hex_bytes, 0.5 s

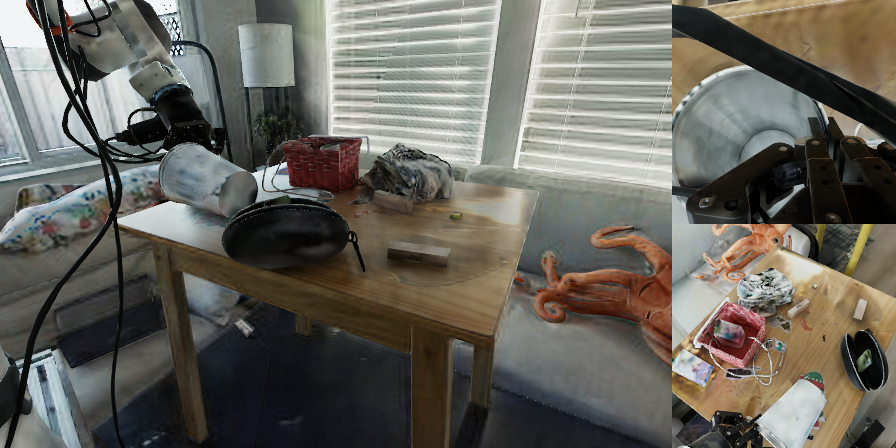R -236 176 707, 52 72 -46, 66 0 75, 7. Camera 231, -1 38 92, 100 2 0

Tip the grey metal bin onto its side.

7FA803806800800800FF2
